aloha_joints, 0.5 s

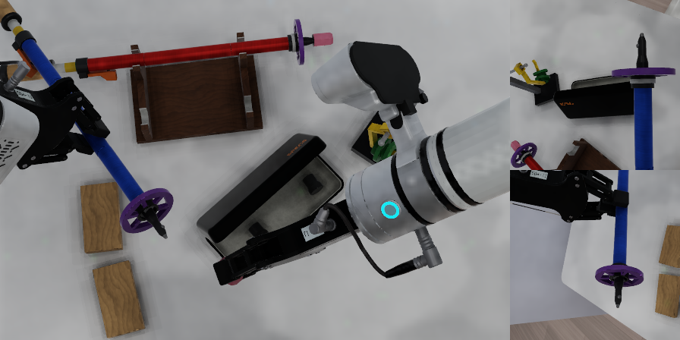R joints 34 109 -88 -101 -101 -97 212, 248 22 241, -11 76 -64, 17 -62 -77, 15. L joints -51 -83 101 58 92 87 310, 399 138 202, 0 -50 -86, -50 75 -43, 15. Camera 152 22 924, 25 -4 -97, -16 -99 0
[-0.893, -1.455, 1.763, 1.008, 1.604, 1.525, 5.419, 0.24, 0.588, 1.905, -1.529, -1.758, -1.767, -1.695, 3.701, 0.24]

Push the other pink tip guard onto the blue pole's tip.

[-0.893, -1.455, 1.763, 1.008, 1.604, 1.525, 5.419, 0.00, 0.598, 1.943, -1.546, -1.596, -1.701, -1.593, 3.688, 0.00]
